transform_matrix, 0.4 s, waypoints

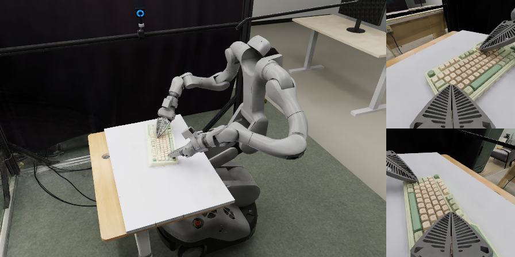R 509 -129 71, 55 56 -62, 79 -60 16, 0. L 487 57 62, 61 -53 -59, -71 -70 -11, 0. Camera 790 1256 1074, -28 -78 -56, -94 34 0
right matrix: 0.280 0.786 0.551 0.509 0.576 -0.597 0.559 -0.129 0.768 0.161 -0.619 0.071; gripper: 0.000
left matrix: 0.357 -0.709 0.608 0.487 -0.487 -0.697 -0.527 0.057 0.797 -0.108 -0.594 0.062; gripper: 0.000

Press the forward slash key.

right matrix: 0.274 0.784 0.556 0.471 0.577 -0.597 0.557 -0.138 0.769 0.168 -0.617 0.078
left matrix: 0.364 -0.709 0.603 0.495 -0.493 -0.696 -0.521 0.054 0.790 -0.108 -0.604 0.074
